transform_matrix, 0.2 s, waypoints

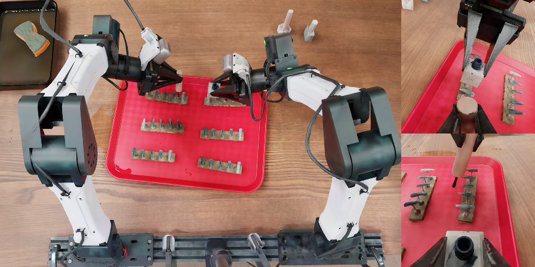R 384 -16 84, 6 91 -40, 99 -9 -6, 28. L 394 85 130, 0 -90 -43, -94 -15 32, 13. Camera 20 34 891, 29 -1 -96, -3 -100 0
right matrix: 0.090 0.994 0.058 0.384 0.397 -0.090 0.913 -0.016 0.913 -0.059 -0.403 0.084; gripper: 0.028
left matrix: 0.352 -0.936 0.002 0.394 -0.405 -0.154 -0.901 0.085 0.844 0.317 -0.434 0.130; gripper: 0.013

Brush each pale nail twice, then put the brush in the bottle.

right matrix: 0.090 0.994 0.058 0.383 0.396 -0.090 0.914 -0.016 0.914 -0.059 -0.402 0.084; gripper: 0.000
left matrix: 0.369 -0.929 -0.031 0.390 -0.404 -0.131 -0.905 0.081 0.837 0.347 -0.424 0.107; gripper: 0.000
